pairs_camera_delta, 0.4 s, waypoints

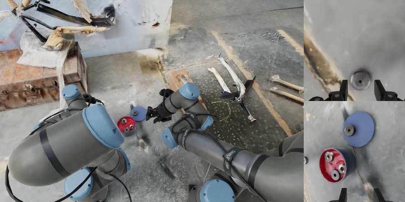R -3 98 934, -51 44 74, 86 34 38, 42. L -366 134 1035, -1 56 83, 96 25 -15, 42. Camera 987, 1 -56 -83

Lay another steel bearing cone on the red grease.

R: position x=+0 y=+0 z=+0 grip=-1 | L: position x=-1 y=+20 z=+28 grip=-1
